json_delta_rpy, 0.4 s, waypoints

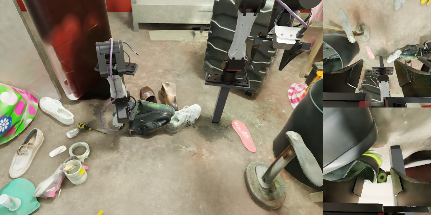R 82 -207 109, -39 -2 -92, -6 -100 5, 67. L 278 327 619, 48 -1 -88, 0 -100 0, 87. Camera 866 121 1019, -66 -12 -74, -19 98 0

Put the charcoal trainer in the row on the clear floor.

{"right": {"position": {"x": -0.8, "y": 4.7, "z": -8.3}, "rotation": {"roll": 1.1, "pitch": -2.1, "yaw": -1.1}, "grip": 0.28}}
